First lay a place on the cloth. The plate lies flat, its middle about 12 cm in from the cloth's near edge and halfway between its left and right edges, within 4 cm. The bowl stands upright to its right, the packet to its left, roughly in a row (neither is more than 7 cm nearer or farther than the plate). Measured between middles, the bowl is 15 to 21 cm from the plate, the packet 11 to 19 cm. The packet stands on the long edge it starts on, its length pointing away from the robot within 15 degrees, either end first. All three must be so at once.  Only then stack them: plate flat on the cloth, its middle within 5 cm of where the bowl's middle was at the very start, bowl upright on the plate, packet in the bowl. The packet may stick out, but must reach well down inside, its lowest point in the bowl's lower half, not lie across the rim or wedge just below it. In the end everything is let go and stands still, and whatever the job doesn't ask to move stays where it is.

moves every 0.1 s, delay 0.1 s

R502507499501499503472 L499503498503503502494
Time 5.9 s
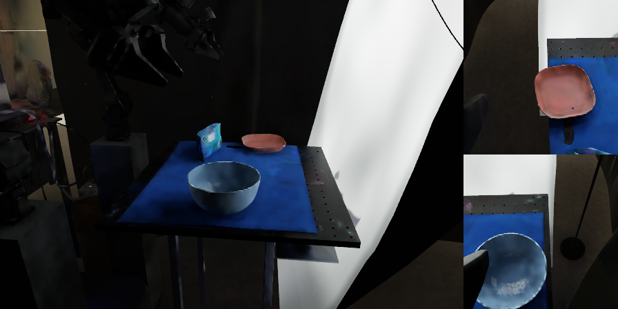C522 R478520380578562492489502401085 L492520503578562491487501401086

R504515498502499506472 L499506496506507503495
R508528497505498512461 L498512492512514506495
R511538496507497517482 L496517488516520509500
R515550495510496522490 L495521485519526511493
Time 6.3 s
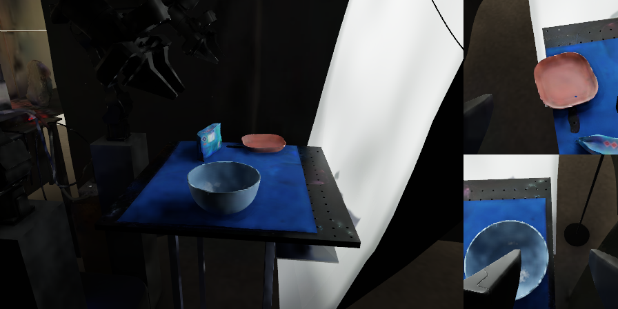C522 R481530379568573498490507401025 L491525501570570488470514406075

R517556494511496524508 L495523484520529512500
R515552495512496522500 L494524483519532512494
R513545496511497519500 L494524483518533512500
R509532498508499513500 L494524483516534511495
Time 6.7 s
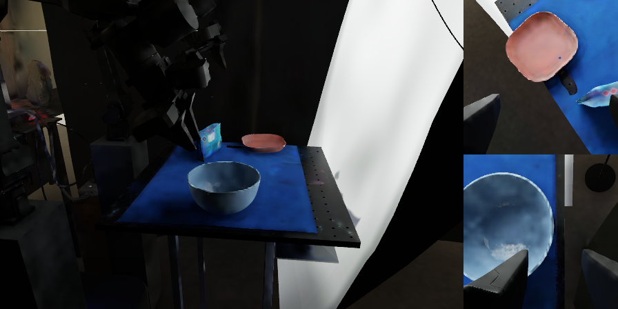C522 R487550377542590514492519402034 L489535494549585482430526433069

R507522499506499509500 L494524483514534511500
R504509499503499504500 L494524483512535511500
R501503499 L494524483511536511500
L494525484508537511500
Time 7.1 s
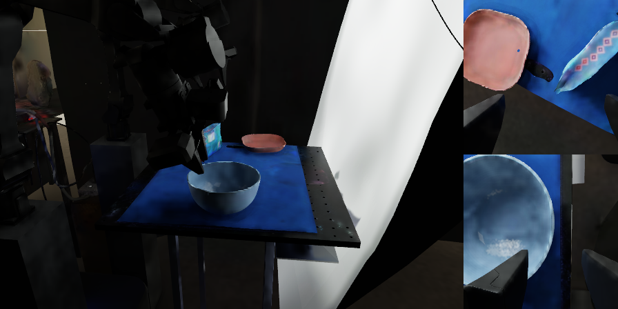C522 R488556377535592519491524403034 L487545488525595480404521479064

L493524484506537511500
L494523486504533510500
L495520488503530509500
L497515492502522506500
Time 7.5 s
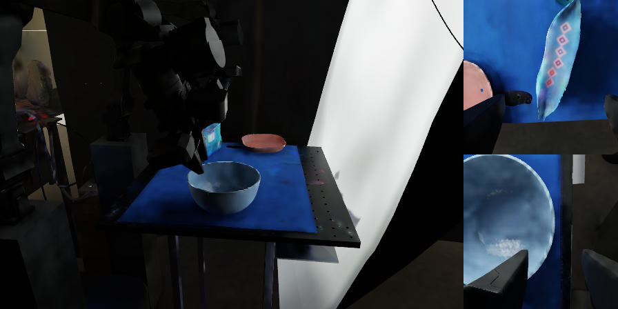C522 R488556377535592519491523403034 L485554482500598479404506527064

L498510495501515504500
L499504497500507502500
hold
hold
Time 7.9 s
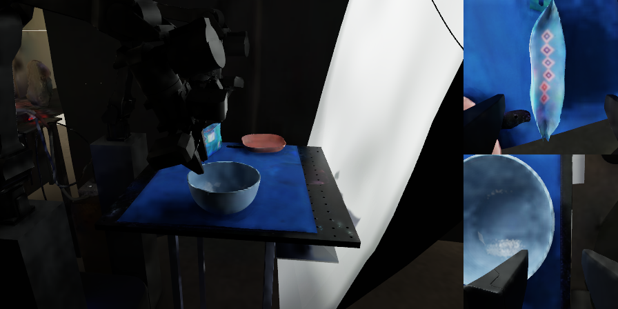C522 R488556377535592519491523403034 L484557481494598481409502540064

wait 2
R502504500 L500506497500498500500
R504509501 L500513495
R508520503 L499526491500497500493
R511527505 L499535490499496500493
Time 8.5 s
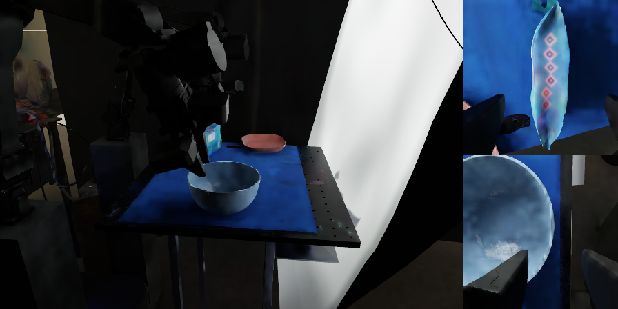C522 R490559377535592519491523403034 L484562479494598480408502538061

R513532506 L499536491
R513533506 L499530493
R510527505 L499520495
R508521504 L499512497
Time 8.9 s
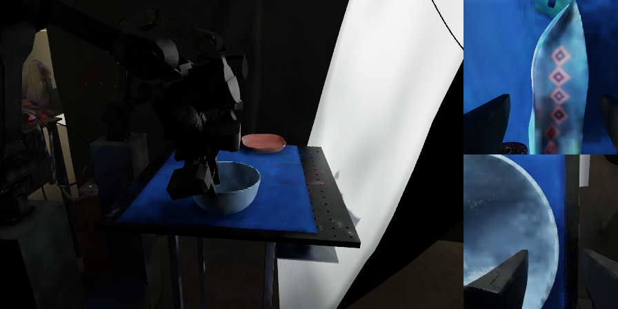C522 R495571380535592519491523403034 L483574476495598480406502535057

R505513502 L500505499500500500464
R503508501 L499503499500500500464
R501503501500500500465 L500500500500500500478
R501503501500500500465
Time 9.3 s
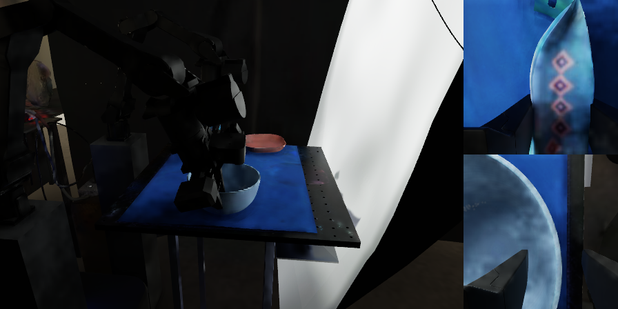C522 R496575380535592519491523403019 L483575476495598479406503535025

R500501501500500500481
R499500500500500500494 L500501500
R499500500500500500494 L500496500500500500507
R499499500500500500494 L499491500
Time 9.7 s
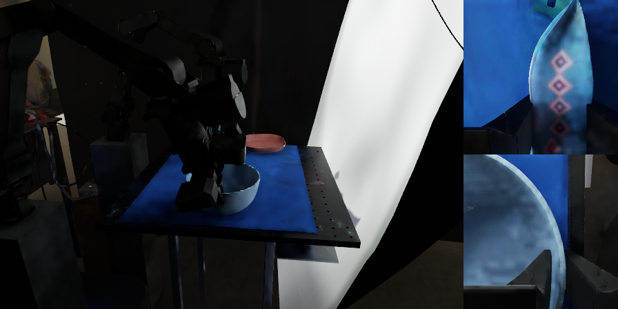C522 R496575380535592519491523403006 L483575476495598480406502535025

R500493501 L500484500
R499488501 L500480500
R500481500 L501481499
R500477500 L501484499
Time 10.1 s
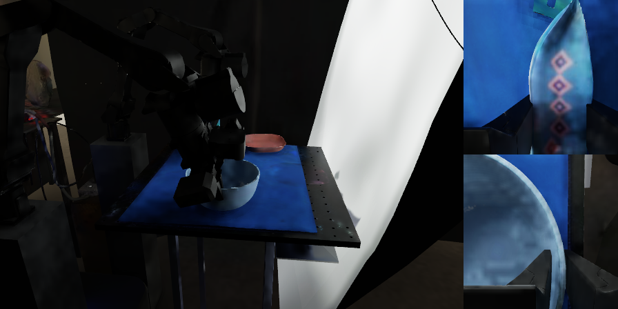C522 R496571380535592518491523403006 L483569476494598480406502535025

R500479501 L500490500
R500483501 L500495500
R500491501
R500497501
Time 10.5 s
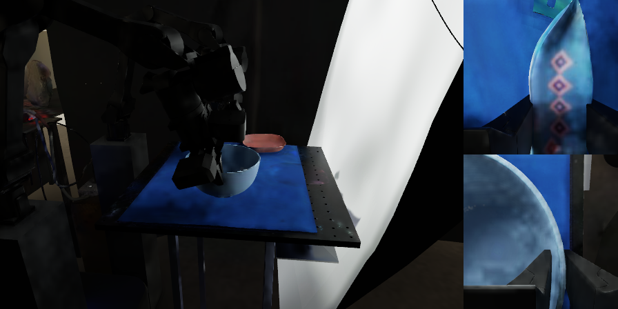C522 R496564380535592518491523403006 L483567476494598480406502535025

hold
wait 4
R492503501 L500500500501495500500
R483506502 L499501501501491500500
R474515503 L497501502502482501500
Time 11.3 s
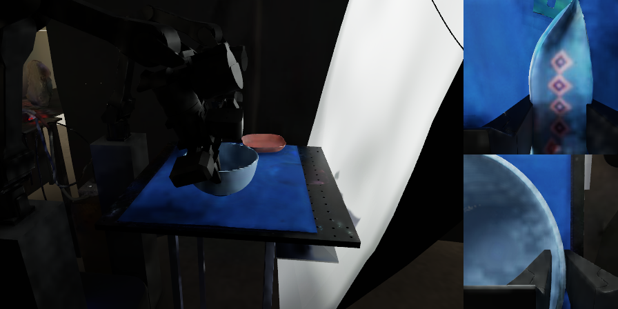C522 R493565381535592518491523403006 L483567476496598480404502529025

R469521503 L496501503503475501500
R476524503 L495501503504467502500
R485522502 L494502503503463502500
R494513501 L494502503502461501500
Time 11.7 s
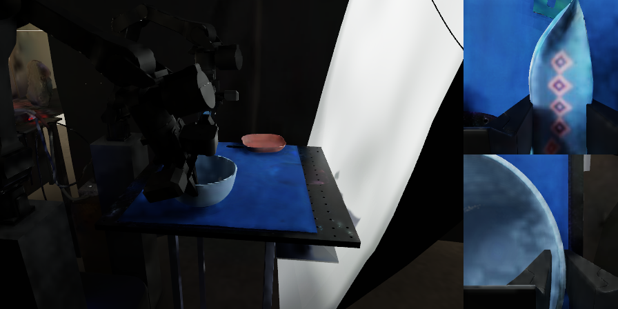C522 R483573381535592518490523403006 L481567477501599485401499488025

R498508500 L494502503502462499500
R500503500500500500528 L494503503501462499500
R499503500500500501528 L494503504500462499500
R499502500500500501524 L495503504499462498500
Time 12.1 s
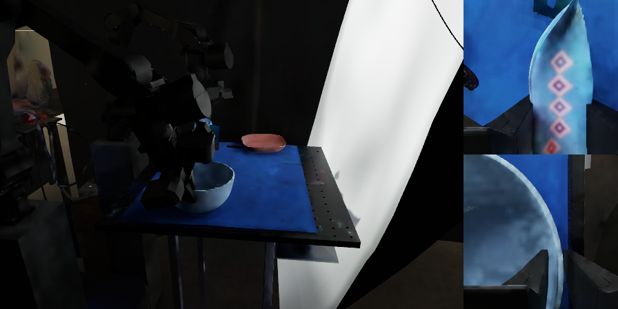C522 R483575382535592518491523403031 L479568478510599490421502439025

L495503504498462498500
L495504503497462497500
L495505503496462497500
L496508502496469497500
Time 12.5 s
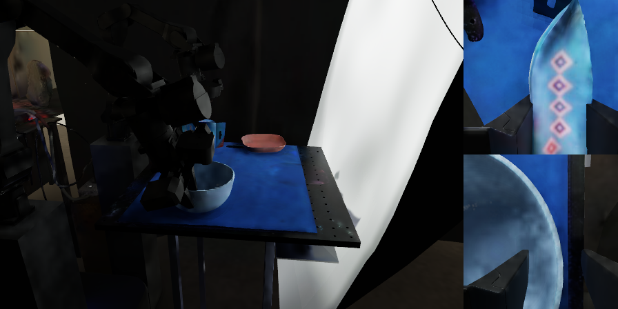C522 R483575382535592518490523403033 L476569479519598495463502407025

L498510502497474497500
L499511501498484499500
L499512501499491499500
L500509500
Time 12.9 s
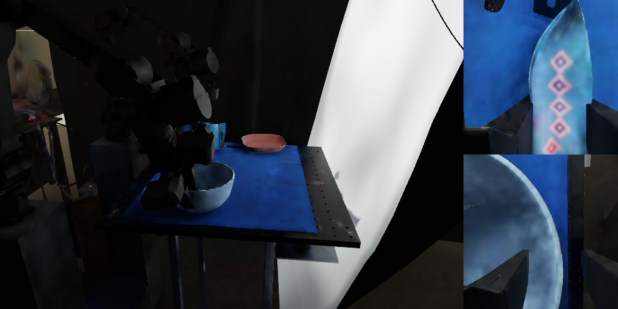C522 R483575381535592518490523403033 L476573480523597497488500401025

L500507500
L500504500500500500533
L499503501500500501533
L500502500500500501521
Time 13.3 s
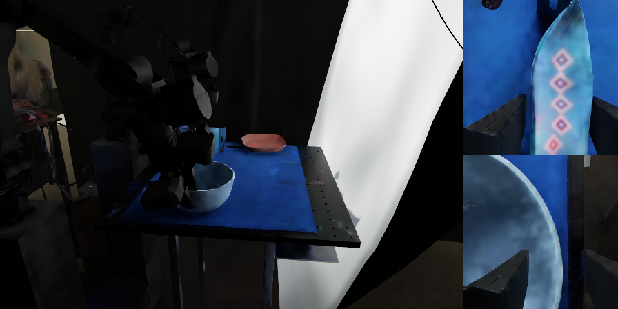C522 R483575381535592518490523403033 L476575480523597497489500401058

hold
hold
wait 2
R498496499 L498496500
R497490499 L497490500
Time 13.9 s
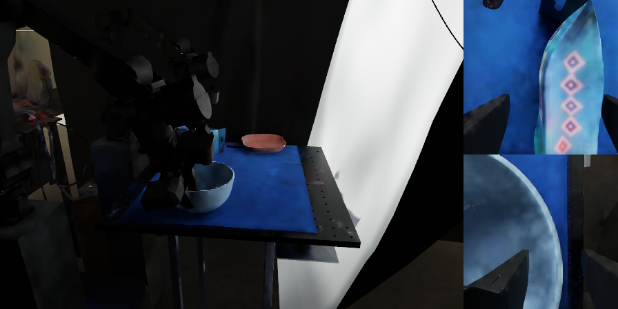C522 R483575381535592518490523403033 L476574480522597497489500401058

R493479497 L497481503499498499491
R489471495 L499474504498496499491
R487465493 L505475509494488499490
R486465494 L511478514491482499490
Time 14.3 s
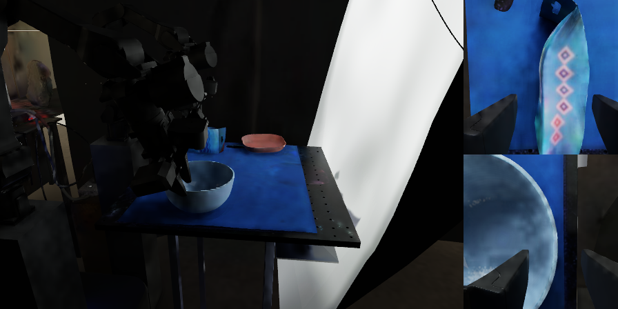C522 R479565379535592518490523403033 L476566482524597496496497400041

R489472495 L520487519487474499488
R492480497 L526494522485469498493
R496490498 L529501523483467498492
R499496499 L530505523483467498500
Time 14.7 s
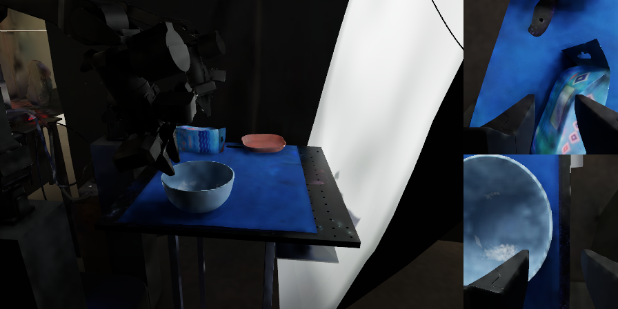C522 R476556378535592518490523403033 L485562490530595488535477409027

L531510523483467499500
L531512522482467499500
L528512518483471498500
L525512516485474498500
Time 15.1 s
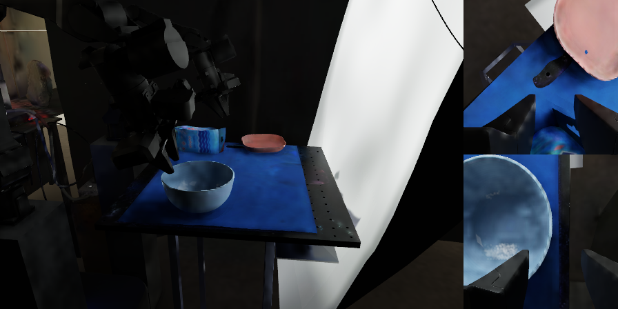C522 R476556378535592518490523403033 L497567499540590482569457442025

L518509510489482499500
L512507507493488500500
L505504502497495500500
L502502500
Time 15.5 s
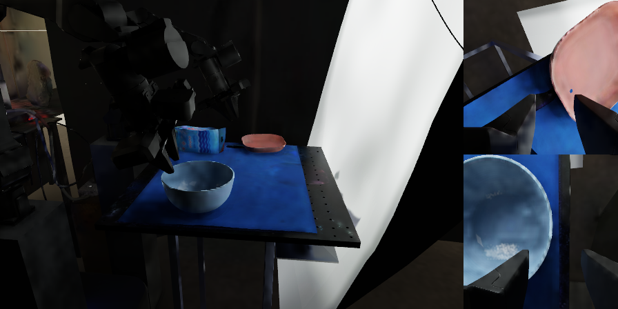C522 R476556378535592518490523403033 L502570502545587480578451461025

hold
hold
hold
L502507499
L506512497
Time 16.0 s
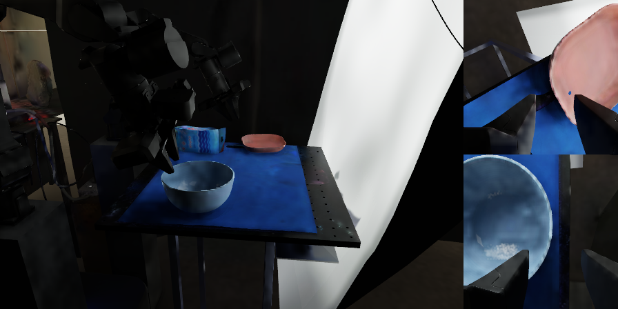C522 R476556378535592518490523403033 L503570502545587480578451461025

L511522495
L514528493
L514528493
L513524494
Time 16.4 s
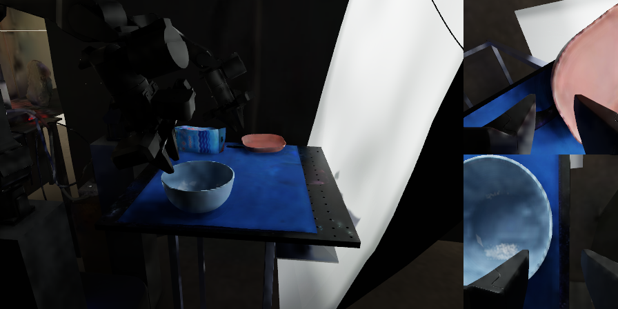C522 R476556378535592518490523403033 L508580499544587480578451460025

L509516497
L505508498
L503503499499500500475
L502502500500500500475
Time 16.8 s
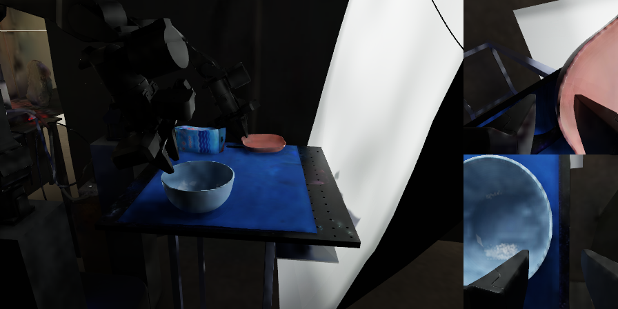C522 R476556378535592518490523403033 L510585498544587480578451460009

L501499500500500499491
hold
L499498500
L500498501
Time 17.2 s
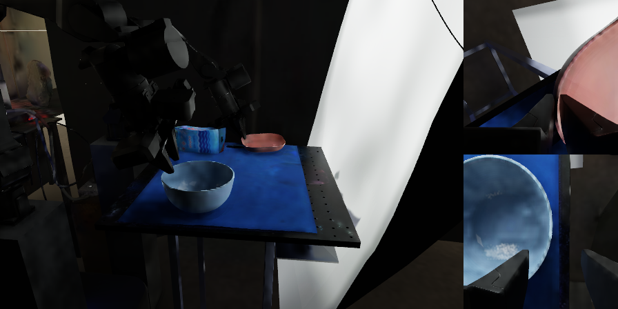C522 R476556378535592518490523403033 L510585498545587479578451460003

L500494500
L500490500
L501486500
L500485500
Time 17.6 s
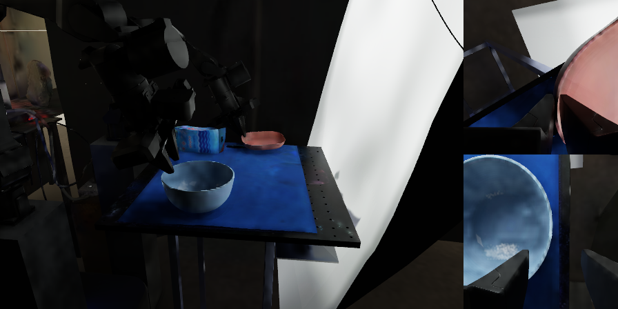C522 R476556378535592518490523403033 L510582498544587479578451460003

L500486500
L501487500
L500492500
L500496500
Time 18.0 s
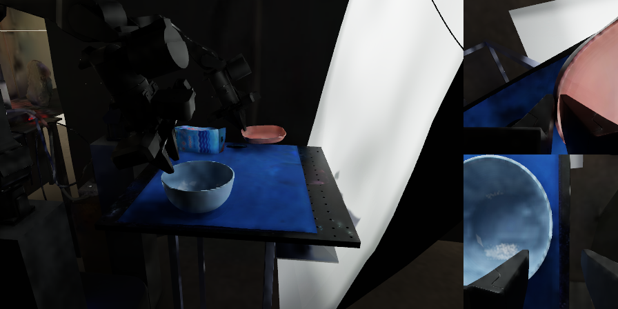C522 R476556378535592518490523403033 L510578498545587479578451460003

hold
hold
L496494495
L491488491
L481480480500499501497
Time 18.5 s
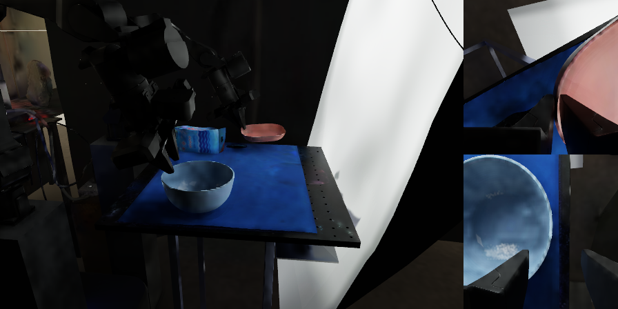C522 R476556378535592518490523403033 L508575496545587479577451460003

L473475473499498501497
L465472463499497500497
L460474459
L456482455500498500497
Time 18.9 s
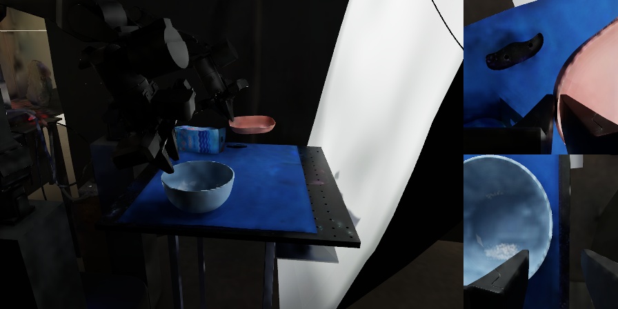C522 R476556378535592518490523403033 L496565482545587480579451463003

L456488453499498501497
L456500453499497501497
L457508453499497501497
L460523458499497501497
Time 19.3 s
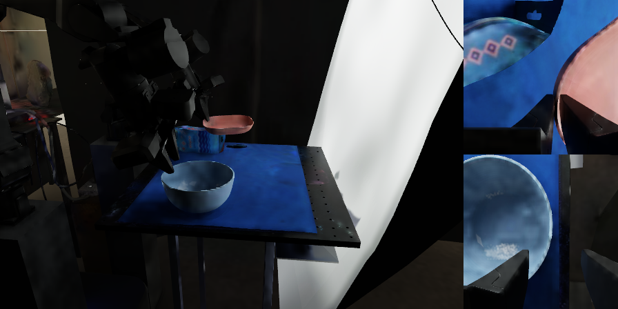C522 R476556378535592518490523403033 L478563463545587481580451465003

L464532462
L474540471500498500497
L481541478
L490534488500498500497
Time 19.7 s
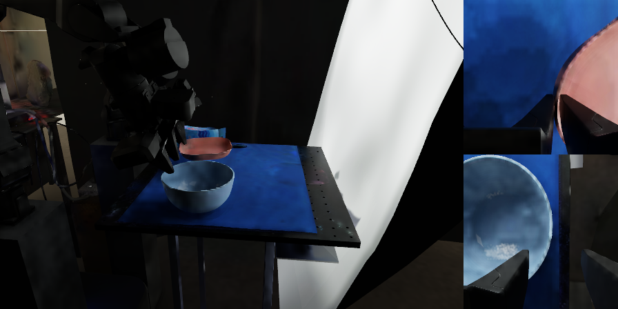C522 R476556378535592518490523403033 L467578450545587482581451467003

L494526494
L499515498
L500508500
L500503500500500500521
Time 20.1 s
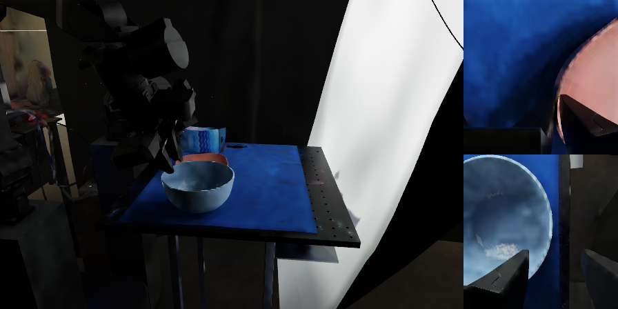C522 R476556378535592518490523403033 L466585449546587482581451469003

L500502500500500500521
L500501500500500500518
hold
hold
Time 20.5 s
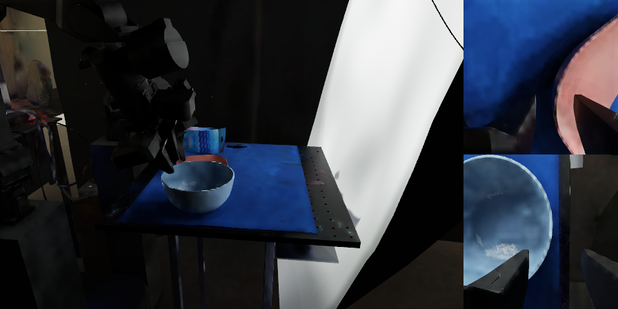C522 R476556378535592518490523403033 L465585449546587482581451469024

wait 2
L497494502
L493487503
L487475504
L484466506
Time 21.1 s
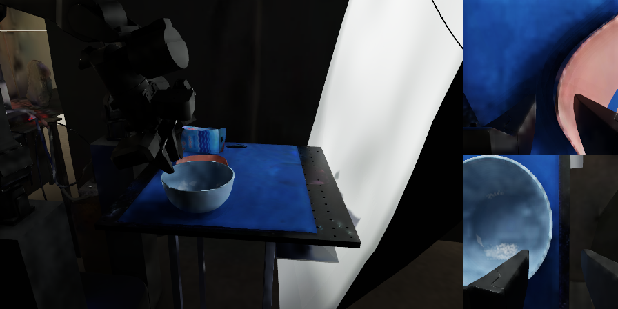C522 R476556378535592518490523403033 L463580450545587483581451468024

L485468506
L488475505
L494487503
L498495501
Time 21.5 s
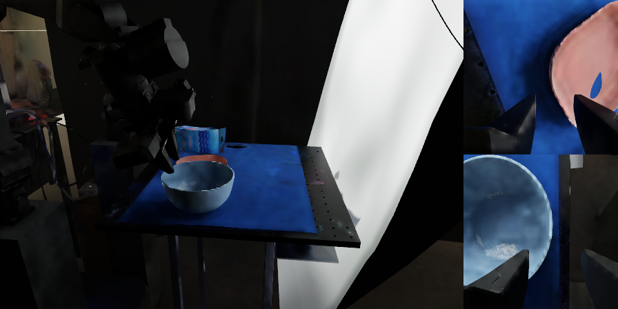C522 R476556378535592518490523403033 L458571452545587483581451468024

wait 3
L500499501
hold
L500499501
R501500500 L500500502
